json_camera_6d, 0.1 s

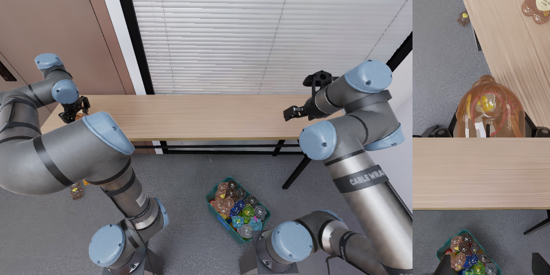R 348 -73 703, -3 20 98, 100 -2 4, 88. L -604 -83 890, -16 60 79, 33 -72 61, 67. Camera 1559, 2 -64 -77
{"right": {"position": [0.348, -0.073, 0.703], "rotation": [-0.023, -0.980, 0.198, 0.999, -0.015, 0.038], "gripper": 0.088}, "left": {"position": [-0.604, -0.083, 0.890], "rotation": [-0.931, -0.355, 0.082, 0.329, -0.720, 0.612], "gripper": 0.067}}

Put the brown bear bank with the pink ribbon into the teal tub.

{"right": {"position": [0.348, -0.073, 0.703], "rotation": [-0.023, -0.980, 0.197, 0.999, -0.015, 0.038], "gripper": 0.088}, "left": {"position": [-0.505, -0.023, 0.853], "rotation": [-0.892, -0.431, 0.140, 0.420, -0.671, 0.611], "gripper": 0.027}}
